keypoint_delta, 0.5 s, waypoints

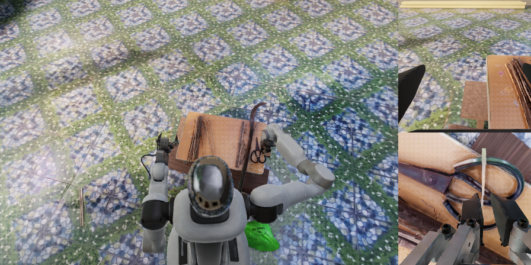R 397 1422 636, 0 100 0, 32 0 -95, 15. L -218 1270 705, 10 25 96, 99 1 -11, 98. Camera 1479, -2 87 49, 100 2 0

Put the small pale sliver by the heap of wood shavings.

R509502499501500496498500504
